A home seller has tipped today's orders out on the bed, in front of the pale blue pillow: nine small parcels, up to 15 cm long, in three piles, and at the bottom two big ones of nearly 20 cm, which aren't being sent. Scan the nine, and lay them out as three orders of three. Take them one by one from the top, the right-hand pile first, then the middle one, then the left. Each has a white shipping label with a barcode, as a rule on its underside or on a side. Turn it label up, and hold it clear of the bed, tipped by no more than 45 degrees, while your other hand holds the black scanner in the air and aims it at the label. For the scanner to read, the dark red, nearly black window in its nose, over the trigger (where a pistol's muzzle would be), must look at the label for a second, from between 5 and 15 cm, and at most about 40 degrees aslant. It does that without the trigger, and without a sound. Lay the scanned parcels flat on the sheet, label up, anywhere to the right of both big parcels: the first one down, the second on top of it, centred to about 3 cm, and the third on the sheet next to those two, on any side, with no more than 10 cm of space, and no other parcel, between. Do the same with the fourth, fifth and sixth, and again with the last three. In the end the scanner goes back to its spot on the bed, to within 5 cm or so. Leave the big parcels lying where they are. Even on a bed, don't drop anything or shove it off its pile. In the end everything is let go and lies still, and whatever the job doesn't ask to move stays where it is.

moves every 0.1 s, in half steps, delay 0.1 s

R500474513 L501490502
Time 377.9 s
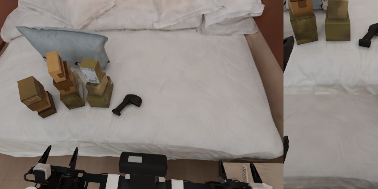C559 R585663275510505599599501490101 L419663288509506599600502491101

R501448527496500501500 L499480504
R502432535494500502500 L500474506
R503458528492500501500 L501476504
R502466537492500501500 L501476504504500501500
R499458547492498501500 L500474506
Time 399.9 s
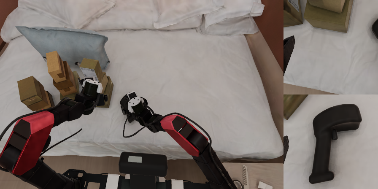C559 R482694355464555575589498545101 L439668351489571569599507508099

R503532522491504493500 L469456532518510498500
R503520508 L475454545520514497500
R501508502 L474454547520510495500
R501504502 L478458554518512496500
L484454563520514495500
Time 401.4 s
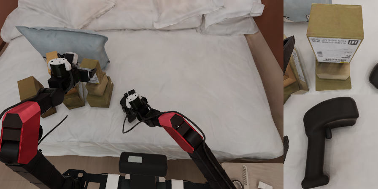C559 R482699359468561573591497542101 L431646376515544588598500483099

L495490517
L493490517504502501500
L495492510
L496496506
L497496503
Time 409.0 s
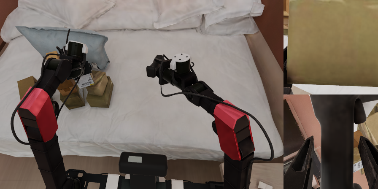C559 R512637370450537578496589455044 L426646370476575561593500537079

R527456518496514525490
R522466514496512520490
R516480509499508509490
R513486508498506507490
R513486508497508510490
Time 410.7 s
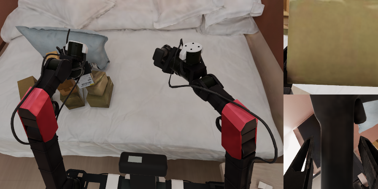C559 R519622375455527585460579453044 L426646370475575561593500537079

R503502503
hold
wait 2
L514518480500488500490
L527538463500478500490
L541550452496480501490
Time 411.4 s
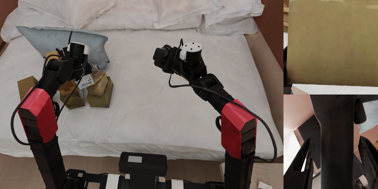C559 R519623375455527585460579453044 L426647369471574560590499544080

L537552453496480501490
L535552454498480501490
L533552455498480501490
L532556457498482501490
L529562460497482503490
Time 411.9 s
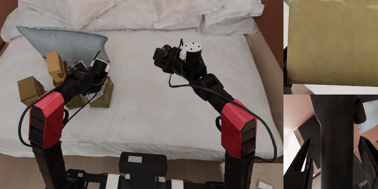C559 R519623375455527585460579453044 L434658359460575554580499560080

L527564461497484503490
L524570466494486502490
L520570468494486502490
L520570472497486503490
L514546480497494503490
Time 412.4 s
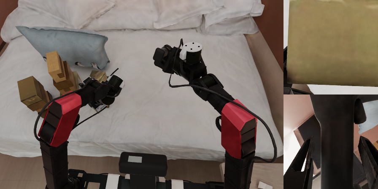C559 R519623375455527585460579453044 L440674350451575545567499574080

L512548481496494501490
L514556478500488500490
L518570473499488503490
L514552478497494503490
L512548481496494501490
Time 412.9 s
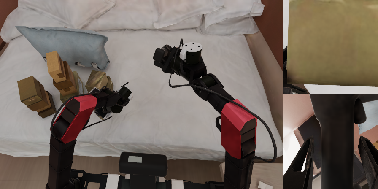C559 R519623375455527585460579453044 L444688344447575540560500580080

L514554478500488500490
L519566474498488501490
L516572473495492504490
L512570479496492501490
L506558487
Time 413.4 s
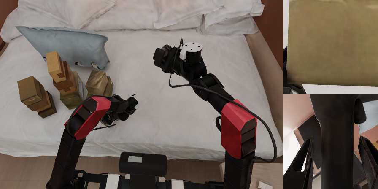C559 R519623375455527585460579453044 L448701340443574535552500585080

L502546493
L499526496498500501522
L499510496498500501522
L499502498500500500518
hold
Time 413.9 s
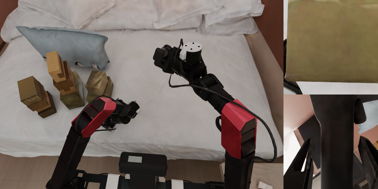C559 R519623375455527585460579453044 L448709339442574533551501586098

hold
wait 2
L509466495495500491500
L518432490490500482500
L525416493489504481500
L526426495487508481500
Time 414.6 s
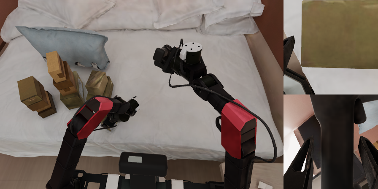C559 R519623375455527585460579453044 L449704336446579529550503586099

L526452489485516486500
L525470487482520489500
L521482488485516493500
L515488495490512495500
L513492494490512497500
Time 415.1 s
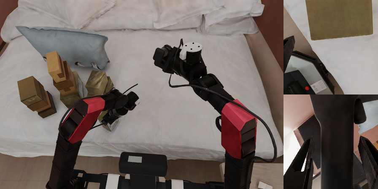C559 R519623375455527585460579453044 L456693334459588523561508579099

L513490494492512496500
L511490496495508498500
L506494498480546509500
L502498499463588521500
L500498500458600525500
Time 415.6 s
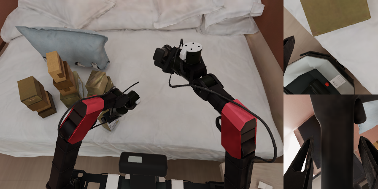C559 R519623375455527585460579453044 L458692333462590521580520556099

L500500500458600525500
L501498502459598523500
L500498500459598523500
L500498500460600524500
L500500500460598524500
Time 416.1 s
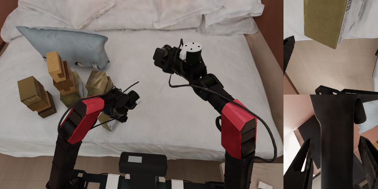C559 R519623375455527585460579453044 L458691333463590521580543459099

L500500500460598524500
L500500500460600524500
L500500500460600524500
L500500500460598524500
L500500500460598524500
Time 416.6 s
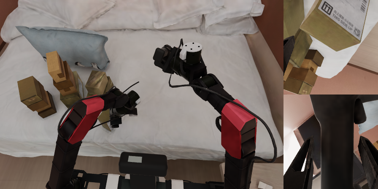C559 R519623375455527585460579453044 L458691333463590521510527404099

L500500500458600525500
L500500500476556515500
L500500500494512502500
hold
hold
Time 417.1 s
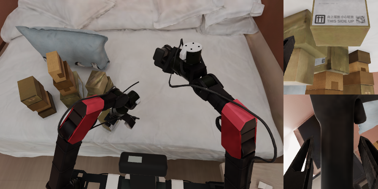C559 R519623375455527585460579453044 L458691332463590521449499414099

L483522512
L467546522
L460550520499496503500
L463556515
L469564515
L477548506
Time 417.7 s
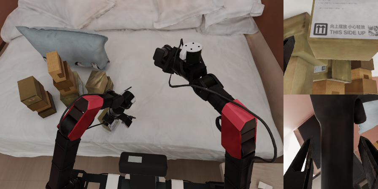C559 R519623375455527585460579453044 L453701337464590522450501414099

L478538503
L484534508
L487522506498500501460
L489512499496500501460
L496504499498500501460
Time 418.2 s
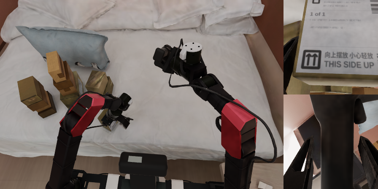C559 R519623375455527585460579453044 L449709338463590521450500413083

L497502499500500500460
L497502499500500500460
L497502499500500500460
L501478502499498498490
L506454504500496494490
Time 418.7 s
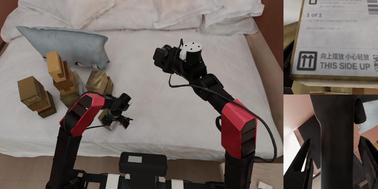C559 R519623375455527585460579453044 L449709338463590521450499413079

L522454516506490481490
L539466527511482471490
L541478528510480469490
L544480529510480469490
L544480529510478467490
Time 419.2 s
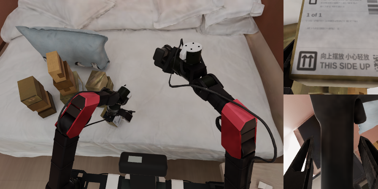C559 R519623375455527585460579453044 L455703341476595520460509409079

L545478531512478466490
L542478530512480466490
L542478530512480466490
L542478530512480468490
L542476530510480469490
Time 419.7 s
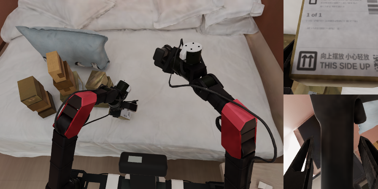C559 R519623375455527585460579453044 L466699347501597525484525404079

L544476529510480467490
L544476529512480466490
L542476530512478466490
L540480524510480467490
L542482524509482470490
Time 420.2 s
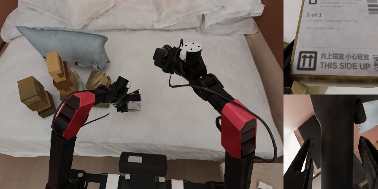C559 R519623375455527585460579453044 L477694354522591535511533406079

L542480524509480470490
L545480525510480467490
L544482523510482467490
L545482520510482467490
L545480520510482467490
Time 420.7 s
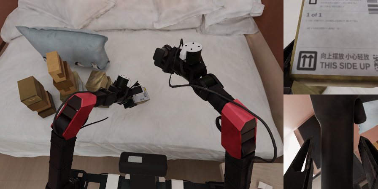C559 R519623375455527585460579453044 L486690361538579547538533414079

L545482520508482468490
L547482520508482468490
L547484520509482470490
L544486518509482470490
L529492511506490481490
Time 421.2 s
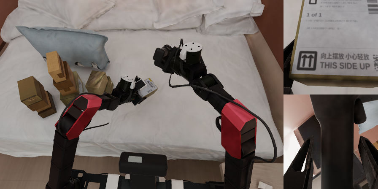C559 R519623375455527585460579453044 L497685367549563560561524425079

L525492510505492483490
L525488512506488481490
L530486513508488480490
L520494504504494488490
L517494505503496490490
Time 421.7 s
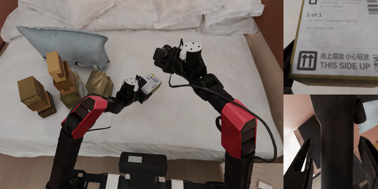C559 R519623375455527585460579453044 L503683370552552568571518432079

L515494507502494489490
L519490506502494489490
L519490506502494489490
L520486508504494488490
L518486509506494487490
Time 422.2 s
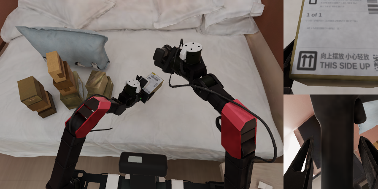C559 R519623375455527585460579453044 L505684371552548571576513436079

L515488506505496490490
L509492501
L504494501
L504494499
L504496499
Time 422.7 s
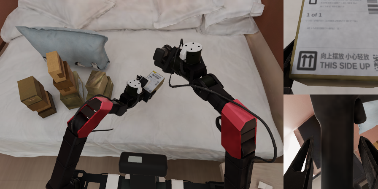C559 R519623375455527585460579453044 L507683372552544573578510438079

L504494501
L504496499
hold
hold
hold
